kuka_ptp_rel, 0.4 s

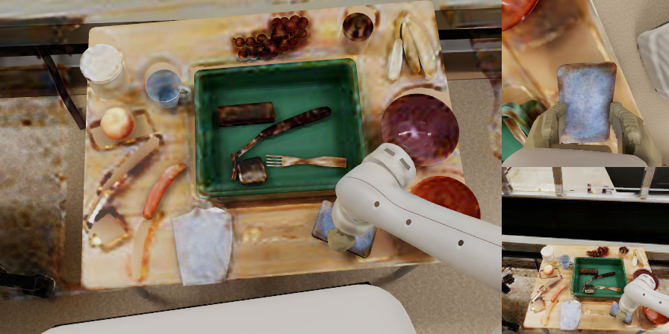R joints -42 47 63 102 -44 60 -21, 376 -229 49, -1 0 -100, -86 51 1, 64. Camera 134 -12 1250, 31 -4 -95, -13 -99 0

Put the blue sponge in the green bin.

PTP_REL {A1 -1.68, A2 -4.21, A3 1.87, A4 -1.01, A5 4.72, A6 2.96, A7 -2.85}
GRIP(23.4)
